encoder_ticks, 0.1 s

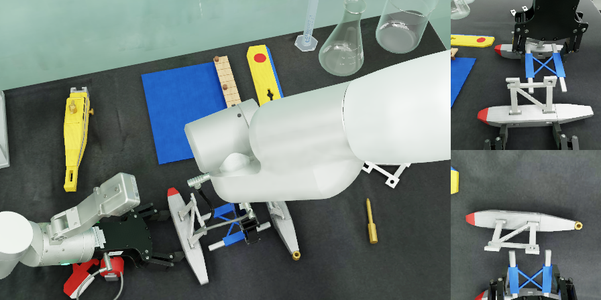R joints 106 2 -135 -75 -119 -44 -43, 438 -44 62, 6 -11 -99, -99 -13 -5, 60. L joints -67 39 105 -68 -52 -13 -40, 451 71 17, 11 -83 -55, -99 -12 0, 65. Camera 98 64 821, 51 -12 -85, -23 -97 0
3251,2067,512,1191,690,1545,1558,60,1288,2497,3245,1279,1452,1896,1596,65

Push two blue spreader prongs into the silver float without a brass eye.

3220,2070,506,1232,682,1587,1545,20,1288,2497,3245,1279,1452,1896,1596,64
